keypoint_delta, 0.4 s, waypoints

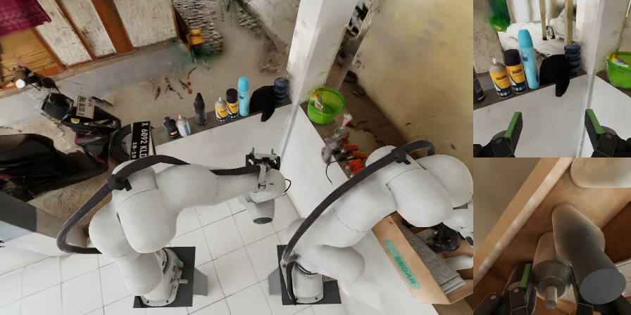R 813 1098 241, 0 100 -1, -46 -1 -89, 52. L 105 950 573, 6 21 98, 100 0 -6, 80. Camera 1186, -1 87 49, 100 1 0

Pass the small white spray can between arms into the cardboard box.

R498496500481500466519501538 L500500500495500500504500500
